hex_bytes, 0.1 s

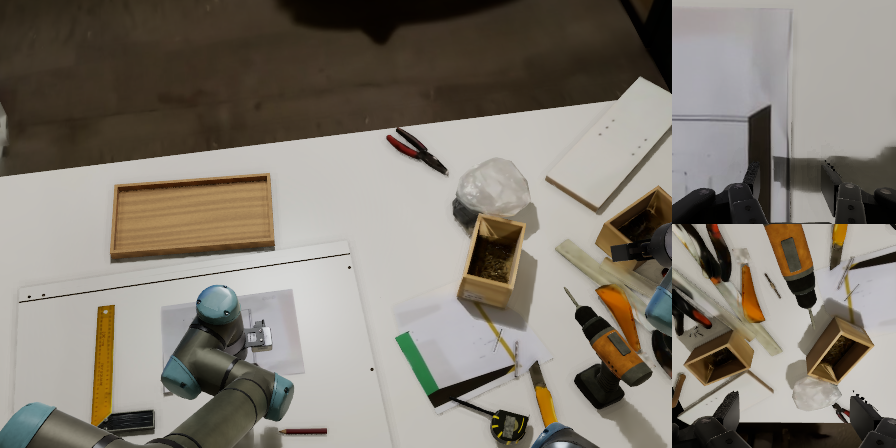R 537 1237 793, -6 87 48, -99 1 -15, 88. L -210 1601 717, 0 100 0, 17 0 -99, 52. Camera 1654, 0 82 57, 100 0 0

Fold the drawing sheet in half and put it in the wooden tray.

8008008008008008000007FF803844800800800664
